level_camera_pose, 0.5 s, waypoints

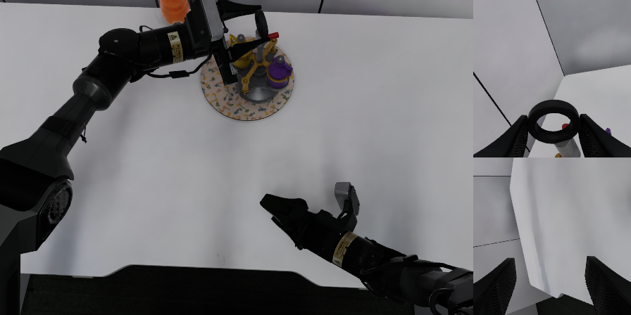R 66 762 154, -74 42 53, 34 91 -24, 60. L 34 631 433, 93 16 34, 27 35 -90, 45. Camera 872, 0 95 31, 100 0 0
R517691289426542553534591476060 L508658358593516534527535410045

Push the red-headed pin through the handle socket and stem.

R517691289426542553534591475060 L505657366585519549539538416000
